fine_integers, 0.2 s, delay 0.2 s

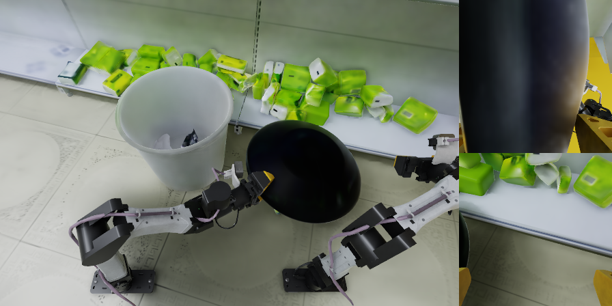R 275 -591 309, 84 0 -54, 0 -100 -1, 94. L 232 -155 254, 49 -87 -5, -2 -6 100, 52. Camera -160 -41 981, 57 0 -82, -1 -100 -1
27502,-59094,30876,-27496,64,-15081,9400,23206,-15501,25383,15896,3799,4340,5157

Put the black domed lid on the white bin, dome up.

27504,-59090,30891,-27493,58,-15089,9400,23155,-14841,31121,14932,3673,4233,1305
